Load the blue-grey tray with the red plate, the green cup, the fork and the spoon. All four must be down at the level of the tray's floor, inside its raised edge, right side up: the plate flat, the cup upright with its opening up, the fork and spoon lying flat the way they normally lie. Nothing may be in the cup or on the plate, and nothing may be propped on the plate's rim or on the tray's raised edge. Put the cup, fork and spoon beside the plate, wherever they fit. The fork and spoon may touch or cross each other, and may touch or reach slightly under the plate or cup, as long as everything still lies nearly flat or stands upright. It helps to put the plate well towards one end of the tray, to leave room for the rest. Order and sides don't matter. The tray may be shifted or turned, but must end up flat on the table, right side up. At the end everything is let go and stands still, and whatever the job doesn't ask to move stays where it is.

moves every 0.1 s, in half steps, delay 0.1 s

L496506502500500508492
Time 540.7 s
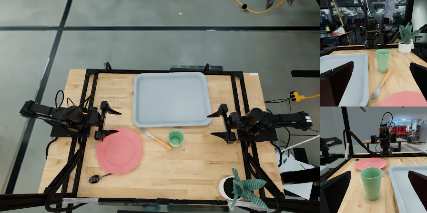C566 R560711320401502490490505599080 L456710322600504493493505400080

L494514502497500516492
L484534505496502540495
L475554509492504560500
L461568512483504579500
L455574511475504589500
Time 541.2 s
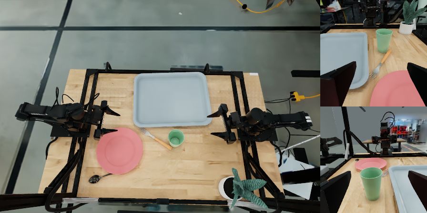C566 R560711320401502490490505599080 L451721325591541491492496400073

L449564507457502588500
L450554503443498583500
L452534495428490568500
L454524491420484559500
L462510492425482546500
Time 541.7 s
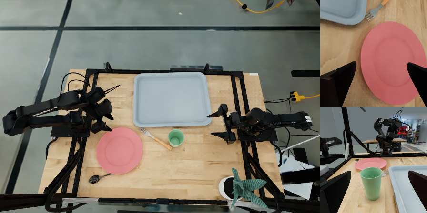C566 R560711320401502490490505599080 L439734325548577459515447417073

L468502492432482536500
L478500493452486525500
L486498495471490516500
L496500498488496507500
hold
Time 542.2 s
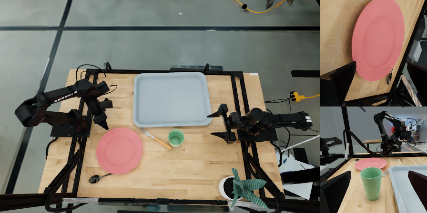C566 R560711320401502490490505599080 L434735324538567436537426444073

hold
hold
hold
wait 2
L498506500
L498512500
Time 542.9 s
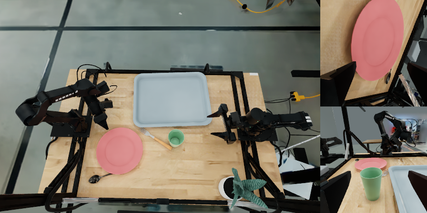C566 R560711320401502490490505599080 L434735324538567436537426444073

L500528498
L502542496
L502554494
L504560494
L513550481
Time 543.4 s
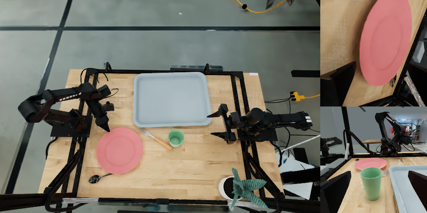C566 R560711320401502490490505599080 L434746323538567436536426444073

L522536467
L522518465
L520506471
L513500481
L505500486
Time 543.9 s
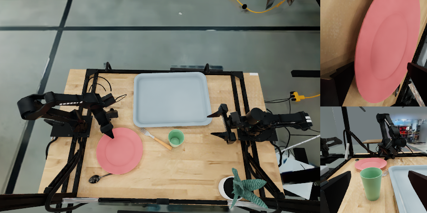C566 R560711320401502490490505599080 L439750316538567436537426444073

L502500496
hold
hold
hold
hold
R500500500500500500460 L498500506500500498460
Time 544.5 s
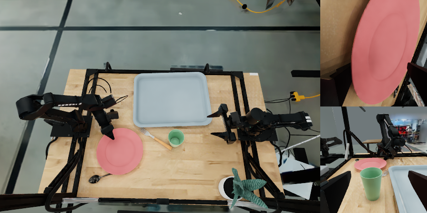C566 R560711320401502490490505599080 L439750315538567436537426444073

R500500500500500500460 L493498514500500498460
R500500500500500500468 L491498515500500498460
R500500500500500500487 L491496513500502500460
L493498510500502500472
L495498510500500500489
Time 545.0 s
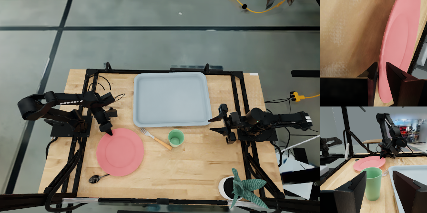C566 R560711320401502490490505599035 L437750318538566436536425444005

L498500506
hold
L502490504496498498500
L502480506492496496496
L511454521487488489496
